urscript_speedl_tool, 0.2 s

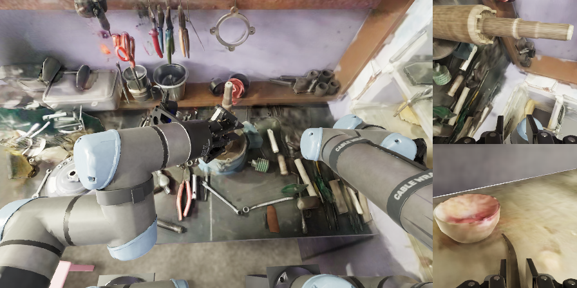R 615 603 217, 81 42 -40, -45 2 -90, 24. L 55 420 287, 70 50 51, 29 -85 44, 28. Camera 771, 2 86 51, 100 -2 0

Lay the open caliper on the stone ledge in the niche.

speedl(in_tool([-0.001, -0.002, 0.001, 0.00, 0.00, 0.00]), a=5) # right
rq_move(184) # right
speedl(in_tool([0.000, 0.000, 0.000, 0.00, 0.00, 0.00]), a=5) # left
rq_move(173) # left
